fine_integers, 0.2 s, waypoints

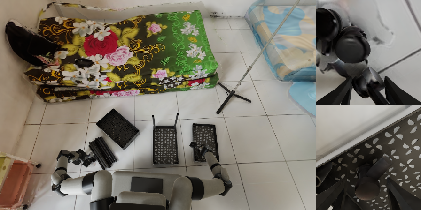R 370 -397 32, 0 0 -100, 87 -49 0, 54. L 274 521 27, 0 0 -100, -87 49 0, 44. Camera 43 -50 1379, 49 1 -87, 6 -100 2
37038,-39660,3199,27132,15788,-19,5378,27374,52080,2721,-15788,27146,-8,4355

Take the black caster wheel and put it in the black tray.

36974,-39609,3941,27265,15801,119,5387,27311,52120,3489,-15785,27021,-60,0
